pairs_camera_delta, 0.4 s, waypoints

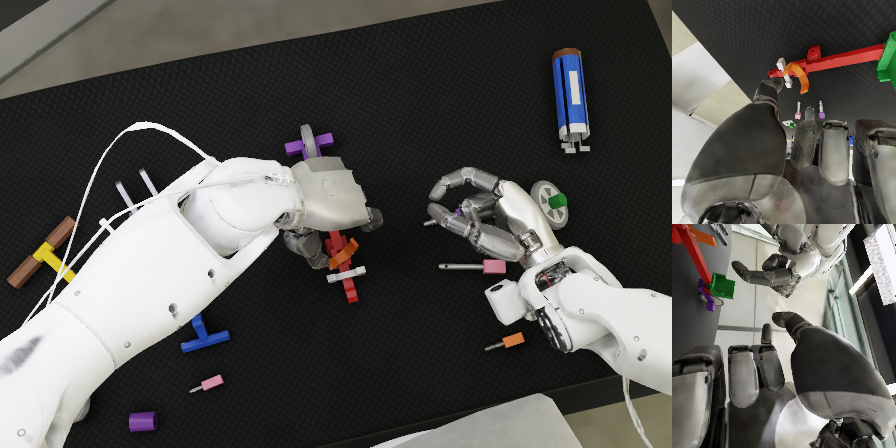R 123 -30 811, -99 -17 3, -15 76 -64, 9, tips -38 -88 192, -37 -103 192, -20 -77 100, 0 -78 94, 18 -84 82. L 6 20 849, 7 35 93, 77 -62 17, 58, tips -50 63 197, -49 133 198, -22 77 101, -3 78 96, 16 84 85. Camera 940, 0 -26 -97

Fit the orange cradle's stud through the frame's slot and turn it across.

R: position x=+0 y=+0 z=+0 rotation rx=-0.1 ry=+0.0 rz=+0.0 grip=+1 index index_x=+0 index_y=+0 index_z=+0 | L: position x=+12 y=-9 z=-41 rotation rx=+14.6 ry=-7.8 rz=+0.1 grip=+2 thumb thumb_x=+0 thumb_y=+0 thumb_z=+0 index index_x=+0 index_y=+0 index_z=+0 ring ring_x=+0 ring_y=+0 ring_z=+0
